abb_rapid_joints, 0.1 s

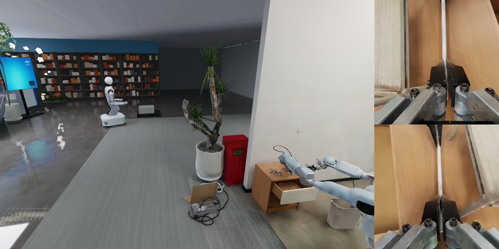R joints 3 62 -27 65 15 -23 -52, 704 -17 383, 39 64 -66, 92 -25 30, 3. L joints -24 -67 60 -38 -26 -13 66, 724 69 390, 20 -57 -80, -88 25 -40, 3. Camera -629 1500 1481, 93 -20 -32, -22 -98 0
T_ROB_R: MoveAbsJ [2.7,61.8,-27.5,65.0,15.4,-23.4,-52.5], vmax, fine, tool0;
T_ROB_R: g_MoveTo 3.5;
T_ROB_L: MoveAbsJ [-24.5,-67.3,60.3,-38.1,-25.8,-12.8,66.2], vmax, fine, tool0;
T_ROB_L: g_MoveTo 3.3;

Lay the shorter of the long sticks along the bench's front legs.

T_ROB_R: MoveAbsJ [4.8,62.8,-29.6,64.3,13.8,-26.1,-54.2], vmax, fine, tool0;
T_ROB_R: g_MoveTo 0.0;
T_ROB_L: MoveAbsJ [-22.6,-67.5,59.2,-35.4,-27.5,-15.7,66.5], vmax, fine, tool0;
T_ROB_L: g_MoveTo 0.0;
